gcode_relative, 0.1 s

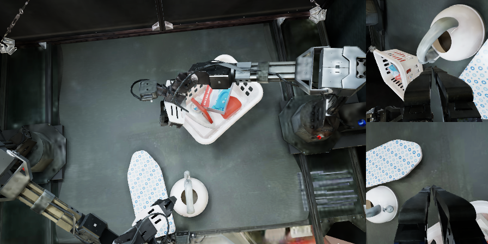R 31 25 141, -32 50 -81, 92 -2 -38, 0. L -199 17 141, 37 -65 -67, -33 58 -74, 0. Camera -194 -23 1018, 24 -2 -97, -11 -99 -1

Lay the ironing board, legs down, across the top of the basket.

T1 G91 G1 X-2.4 Y9.7 Z-5.4 A0.4 B0.0 C1.5 S0.0
T2 G91 G1 X-9.2 Y3.3 Z-4.7 A-1.0 B0.8 C1.5 S0.0
